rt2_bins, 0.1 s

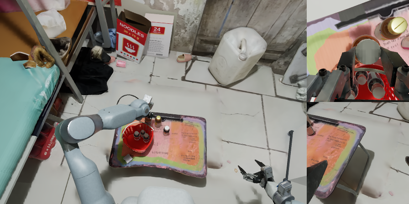R 303 -457 289, 76 31 -57, 37 -93 -1, 101. L 581 92 186, 31 -12 -94, -34 -94 0, 32. Camera 57 42 1304, 49 2 -87, 8 -100 2

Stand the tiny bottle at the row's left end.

0 128 128 128 128 128 128 0 128 128 142 128 128 128 214
